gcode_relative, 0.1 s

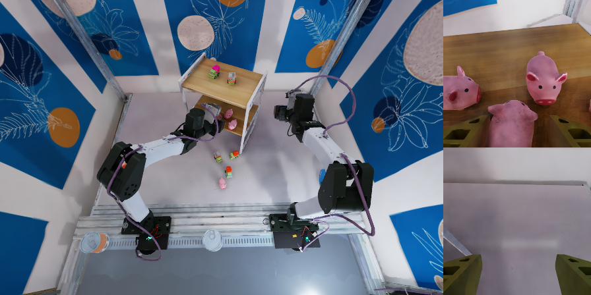R 456 -306 212, 86 1 -51, 1 -100 0, 57. L 430 1 183, 74 -56 -38, -60 -80 1, 42. Camera -110 -12 850, 50 0 -87, -2 -100 -1

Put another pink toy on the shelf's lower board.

T1 G91 G1 X0.0 Y0.0 Z0.0 A0.0 B0.0 C0.0 S57.1
T2 G91 G1 X-1.5 Y1.8 Z0.9 A0.1 B0.0 C0.2 S43.4
